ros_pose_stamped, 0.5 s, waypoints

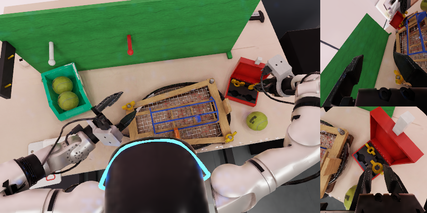R 296 -369 79, 44 29 -85, 45 -89 -7, 24. L 237 65 190, 61 -79 -5, -52 -36 -77, 64. Camera 59 -4 692, 31 -4 -95, -11 -99 0
right_pose: {position: {x: 0.2962, y: -0.3694, z: 0.0789}, orientation: {x: -0.938, y: -0.215, z: -0.257, w: 0.095}}
right_gripper: {position: 0.0238}
left_pose: {position: {x: 0.2373, y: 0.0653, z: 0.1899}, orientation: {x: 0.450, y: -0.566, z: 0.690, w: 0.010}}
left_gripper: {position: 0.0637}

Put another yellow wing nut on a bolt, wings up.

right_pose: {position: {x: 0.2590, y: -0.3102, z: 0.1196}, orientation: {x: -0.919, y: -0.196, z: -0.222, w: 0.260}}
right_gripper: {position: 0.0000}
left_pose: {position: {x: 0.2375, y: 0.0654, z: 0.1899}, orientation: {x: 0.451, y: -0.566, z: 0.690, w: 0.011}}
left_gripper: {position: 0.0638}
